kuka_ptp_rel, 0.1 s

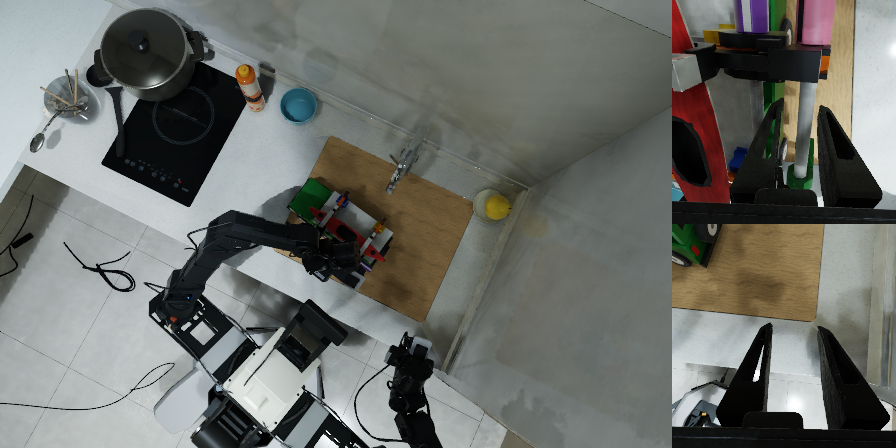R joints 50 59 -40 -1 -34 2, 297 -202 202, 67 25 -70, 34 -94 -1, 30. L joints -55 102 -100 51 29 44, 331 71 163, 26 -17 -95, -97 -7 -25, 22. Camera 237 8 1458, 12 10 -99, 65 -76 1

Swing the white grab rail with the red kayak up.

R: GRIP(30.5)
L: PTP_REL {A1 0.01, A2 0.08, A3 -0.09, A4 -0.02, A5 0.03, A6 0.04}
L: GRIP(23.8)
